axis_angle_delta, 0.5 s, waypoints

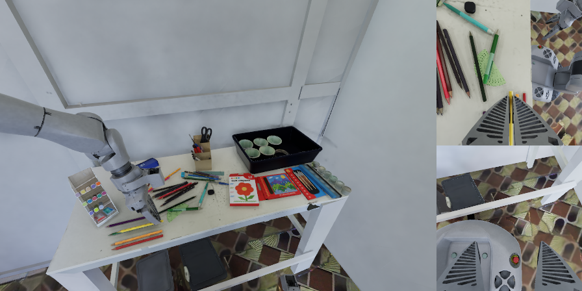R 242 -213 -279, 26 2 -96, 1 -100 -2, 119. L 420 250 45, -9 -24 -97, -95 -27 16, 5. Base. Camera 54 23 647, 81 0 -59, -1 -100 -1

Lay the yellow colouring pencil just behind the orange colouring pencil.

right position: 0.0 0.0 0.0
left position: -0.6 1.4 -1.3; rotation: -0.41 0.83 0.38 0.2; gripper: 0.0
base: 0.0 0.0 0.0
